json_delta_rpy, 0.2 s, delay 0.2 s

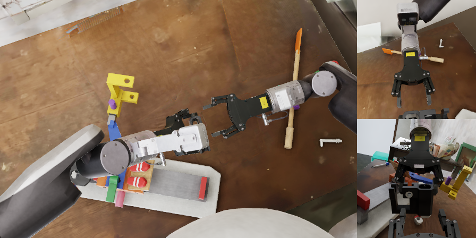R 337 -176 141, 14 99 -7, 96 -12 27, 59. L 329 -120 167, 4 -77 -64, -95 17 -28, 59. Camera 154 5 979, 25 -12 -96, -44 -90 0

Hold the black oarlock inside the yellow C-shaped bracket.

{"right": {"position": {"x": 0.8, "y": 6.2, "z": -0.2}, "grip": 0.86}, "left": {"grip": 0.25}}
